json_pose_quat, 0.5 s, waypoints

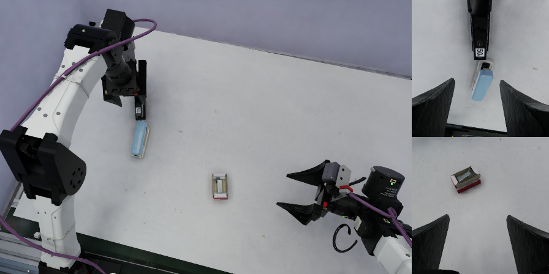R 297 -164 110, 20 96 -20, 96 -23 -15, 79. L 458 292 107, 18 5 -98, 30 -95 0, 60. Camera 151 14 763, 34 7 -94, 21 -98 0
{"right": {"position": [0.297, -0.164, 0.110], "rotation": [0.436, -0.636, -0.443, -0.457], "gripper": 0.079}, "left": {"position": [0.458, 0.292, 0.107], "rotation": [0.012, -0.984, -0.150, -0.096], "gripper": 0.060}}

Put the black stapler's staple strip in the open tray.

{"right": {"position": [0.295, -0.163, 0.111], "rotation": [0.442, -0.633, -0.442, -0.457], "gripper": 0.080}, "left": {"position": [0.458, 0.293, 0.107]}}
